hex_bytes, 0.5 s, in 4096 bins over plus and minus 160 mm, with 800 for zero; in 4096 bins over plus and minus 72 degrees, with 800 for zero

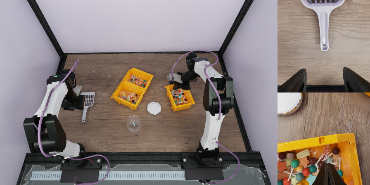R 204 886 566, -46 89 -1, -8 -3 100, 0. L -330 831 405, 0 100 -2, 100 0 1, 45. Camera 965, -1 86 52, 100 1 0

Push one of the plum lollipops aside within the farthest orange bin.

8077FD81C79F7D695BD428008008008008008007C2
